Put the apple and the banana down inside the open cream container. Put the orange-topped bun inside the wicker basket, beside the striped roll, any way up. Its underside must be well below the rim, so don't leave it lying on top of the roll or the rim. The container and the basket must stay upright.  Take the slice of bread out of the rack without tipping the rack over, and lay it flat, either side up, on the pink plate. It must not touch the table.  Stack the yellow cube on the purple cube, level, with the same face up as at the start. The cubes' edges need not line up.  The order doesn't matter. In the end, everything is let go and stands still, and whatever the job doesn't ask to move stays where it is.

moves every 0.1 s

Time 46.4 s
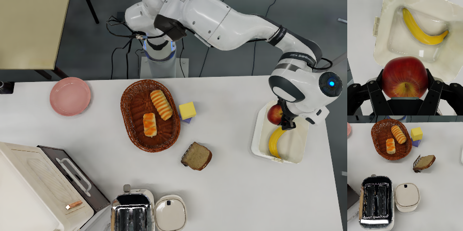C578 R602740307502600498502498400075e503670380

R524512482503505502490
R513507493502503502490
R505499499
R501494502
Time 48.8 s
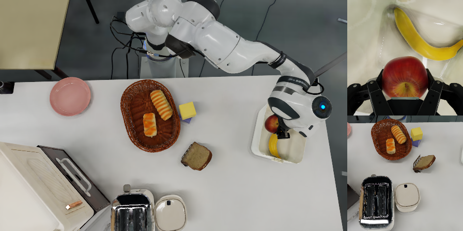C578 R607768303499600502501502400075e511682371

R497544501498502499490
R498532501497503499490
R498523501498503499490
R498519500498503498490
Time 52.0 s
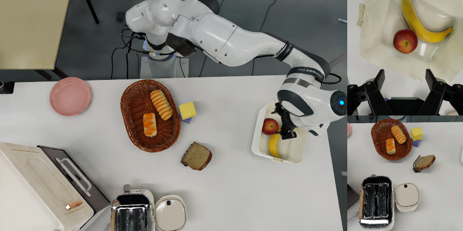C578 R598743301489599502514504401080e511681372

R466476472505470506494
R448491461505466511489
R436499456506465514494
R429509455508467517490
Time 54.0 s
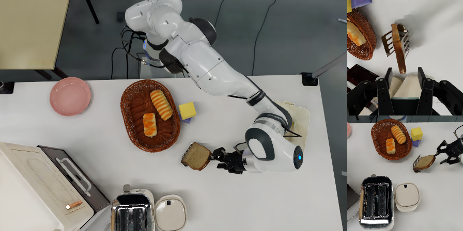C578 R536752262442582497568546443053e507694359

R504499501
R503501501
hold
hold
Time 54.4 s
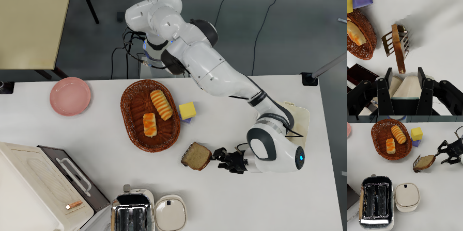C578 R537752262442582498568547444053e509695359

hold
hold
hold
hold
hold
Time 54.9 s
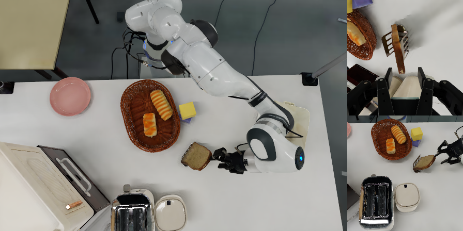C578 R537752262442582498568546443053e509695359

hold
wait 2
R496503501502500501500
R492507503503500502500
R486515504506500503500
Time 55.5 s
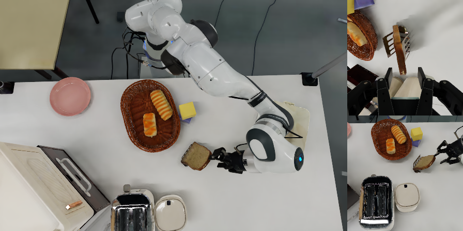C578 R536752262442581500568548444053e509696359

R481523505509499503500
R478528505510499504500
R477529504510500503500
R481524504508500503500
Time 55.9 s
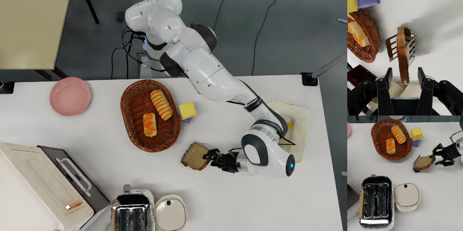C578 R530759264439579507566555449053e508698357

R486519504506500502500
R492511503504499501460
R496506502503499500460
R498503502502499500460
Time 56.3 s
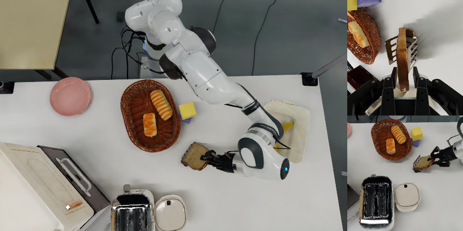C578 R528762264438578510565558451027e507700356

R498502501501500500466
R498502501501500500481
R499502500500500500485
R499502500500500500485
R499502500500500500485
R499502500
R500502500
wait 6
R502495499499500499490
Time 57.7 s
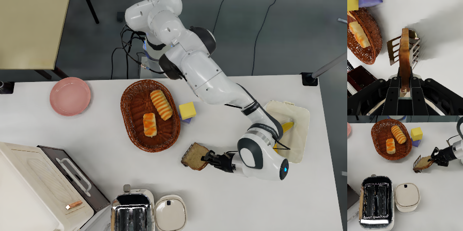C578 R527763265437577510565559452015e507700356

R503488498498500499490
R506472496494500498490
R508456494491500497490
R508440492488500496490
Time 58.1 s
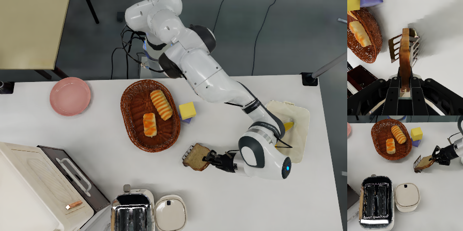C578 R529758264439579507566556450015e507697357

R507430493487500496490
R497429499490500498490
R487432505494500500490
R463448517506500505490
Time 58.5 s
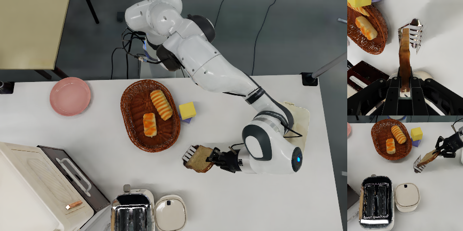C578 R529739263442582501568549446015e505690361

R442463528517500509490
R430480532517500509490
R440491526511500506490
R434497533507499505490
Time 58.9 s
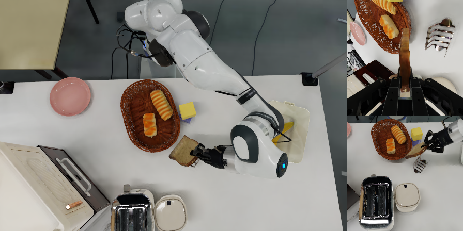C578 R511734270437577513564561453015e498683363

R427498541505498503490
R417499549504498503490
R409500556504498503490
R405505561505497504490
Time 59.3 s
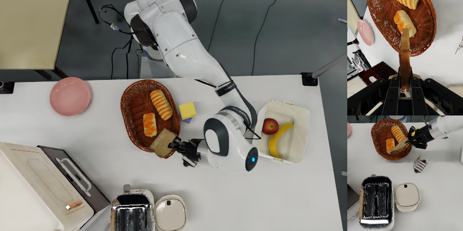C578 R492734276436575515563563455015e487671371

R405509563506497504490
R407509561505497504490
R409507557504497503490
R410504554504497502490
